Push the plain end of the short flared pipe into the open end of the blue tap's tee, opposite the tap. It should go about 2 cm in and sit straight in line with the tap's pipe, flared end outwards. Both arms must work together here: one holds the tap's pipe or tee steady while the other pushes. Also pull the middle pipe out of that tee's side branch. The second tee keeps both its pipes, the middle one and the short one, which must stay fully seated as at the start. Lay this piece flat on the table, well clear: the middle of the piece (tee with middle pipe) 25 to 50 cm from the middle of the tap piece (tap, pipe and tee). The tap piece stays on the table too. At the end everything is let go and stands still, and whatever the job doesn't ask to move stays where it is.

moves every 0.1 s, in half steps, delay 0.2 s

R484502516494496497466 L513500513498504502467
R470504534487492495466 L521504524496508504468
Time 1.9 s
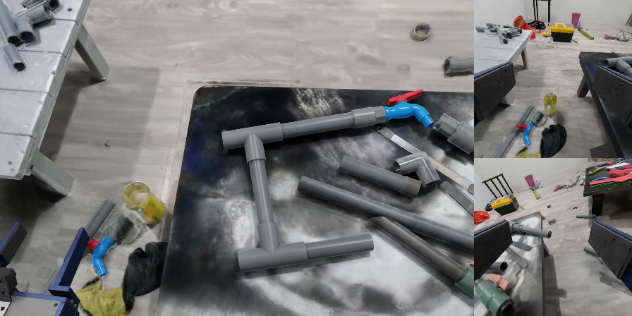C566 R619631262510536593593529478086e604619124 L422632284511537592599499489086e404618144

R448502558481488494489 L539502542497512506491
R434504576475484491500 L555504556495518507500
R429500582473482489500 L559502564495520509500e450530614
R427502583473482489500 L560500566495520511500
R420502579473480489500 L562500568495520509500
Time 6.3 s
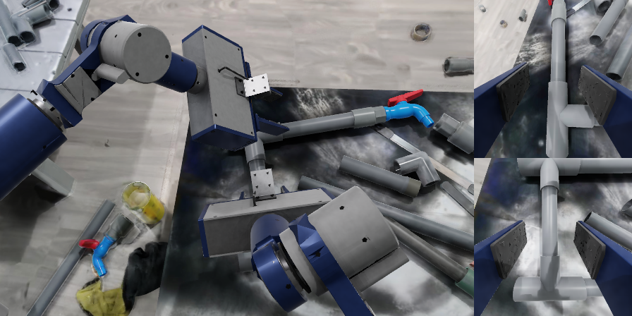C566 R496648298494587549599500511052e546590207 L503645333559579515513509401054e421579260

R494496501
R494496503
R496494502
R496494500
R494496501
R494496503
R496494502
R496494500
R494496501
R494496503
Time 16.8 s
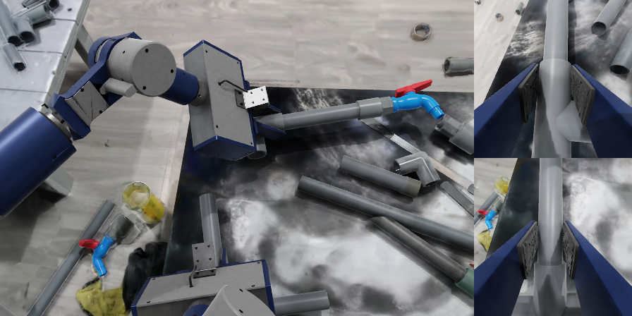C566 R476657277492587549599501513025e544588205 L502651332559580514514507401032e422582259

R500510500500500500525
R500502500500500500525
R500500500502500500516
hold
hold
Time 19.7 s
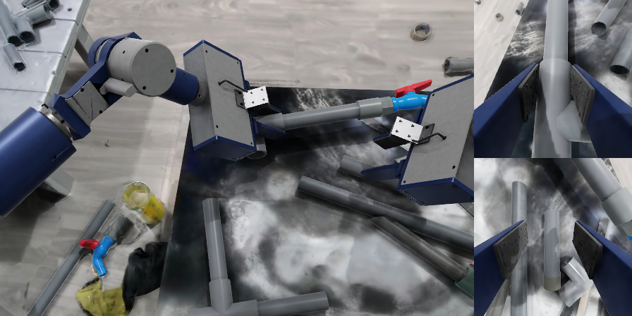C566 R539647312454587521542500591049e598594230 L502651332559580514514507401032e422582259

hold
hold
R500524500
R502548500
R502556498
R500552500
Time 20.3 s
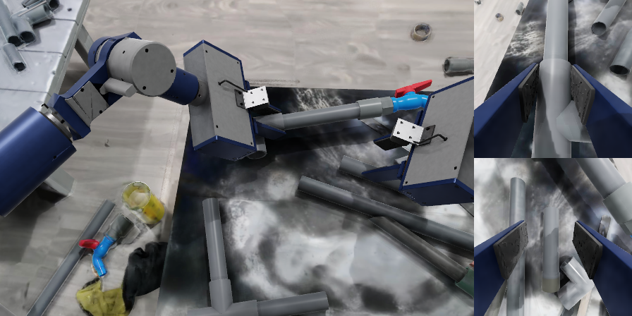C566 R540652312454586520542501591049e599595230 L502651332559580514514507401032e422582259

R500540500
R500528498
R500514500502500498460
R500504500502500498460
R498500500500500500474
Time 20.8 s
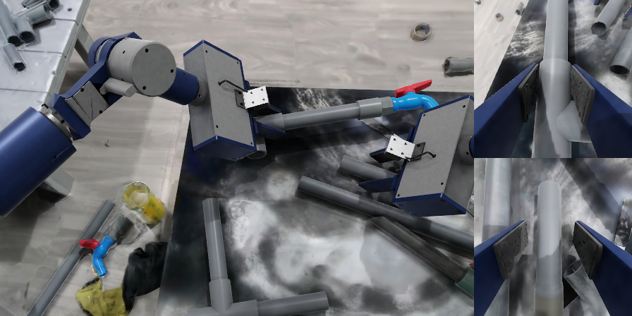C566 R540662312455587521542501591025e598597228 L502651332559580514514507401032e422582259

R498498500500500500476
R500498500500500500476
R500500500500500500476
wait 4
R496478496 L502498498496490496490
R491454493 L502496496493482493490
R478438484498506504490 L502498496489470487490
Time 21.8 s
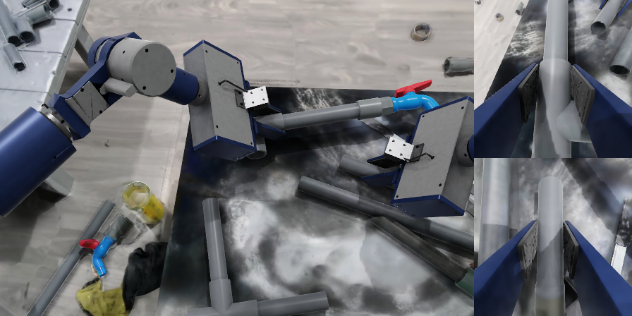C566 R540660312455587521542501591025e598598228 L503650332559579515517506402032e420584258

R467430475497512506490 L503498494484458484490
R460456468496528515490 L503498492484458484490
R458482466494542523490 L503498492484458484490
R457498458492544523490 L505496493484456482490
R455500459490544523490 L503498494484456482490
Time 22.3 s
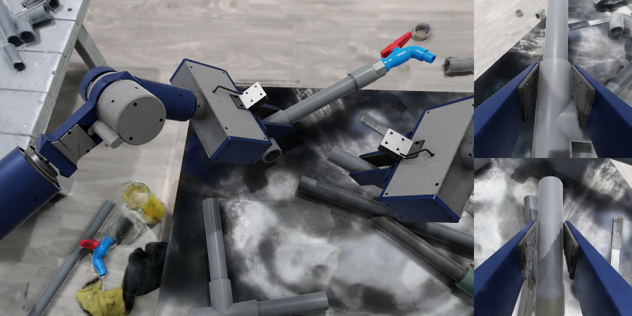C566 R531647305451583528560509579025e596604221 L504648331563573527552487415032e412593252

R453500459490544523490 L503498492484458482490
R451498459492544523490 L503498492484456482490e515554454
R451498459492544523490 L505498493484456484490e529556451
R453498457493544525490 L505500491484458484490
R453498457493544525490 L507496491484458482490
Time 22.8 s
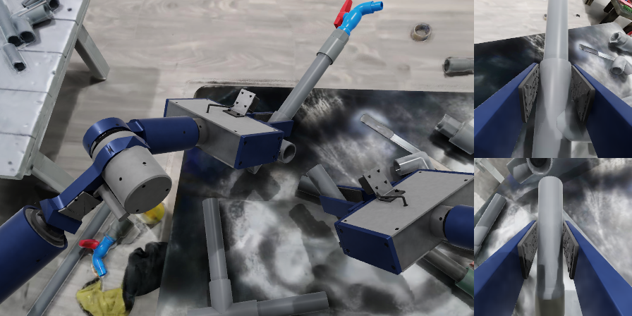C566 R518646294449574544584531545025e586617202 L504648329560568543578464448032e412606242

R451498459492544523490 L507494493484456482490
R453500459490544523490 L505498493484460484490
R453498457491544525490 L505496491486464485490
R463496478494534519490 L503496494491474489490
R473498497495524513490 L504500496493484493490
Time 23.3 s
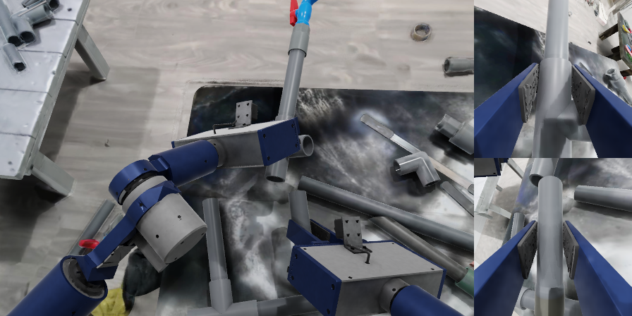C566 R506646283455567560585553504025e570621181 L505646328551566555583446488032e422615231

R488498517499514506490e465482494 L502500500498492498490
R497500528e484488516
R502500520
R501498506
hold
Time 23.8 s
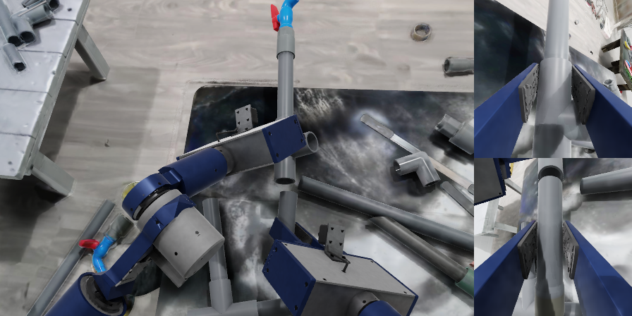C566 R503645287459565564581558494025e561618174 L506647327549566557582443496032e427617228

hold
R497506506
R493512513
R494512515
R495510513500498500490
R497506506
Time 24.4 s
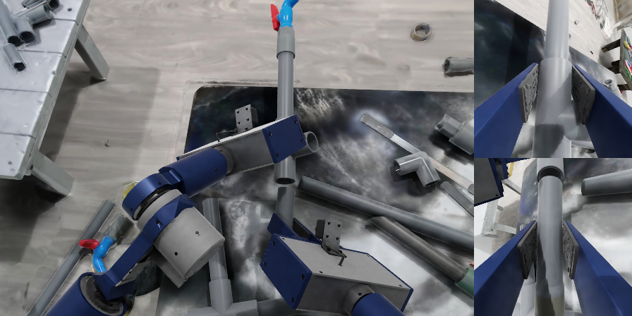C566 R501648289459565563581558494025e560618176 L506647327549566557582443496032e427617228

hold
hold
hold
R502498504
R503498508
R503498510
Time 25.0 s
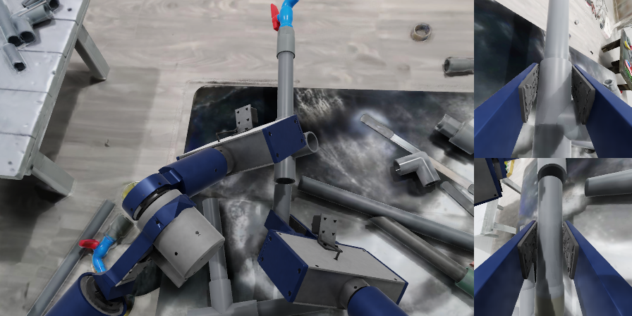C566 R501648290458565563581558494025e561617178 L506646327549566557582443496032e427617228

R503498510
R503500508502500500490
R501500508
R499502508
R499504506
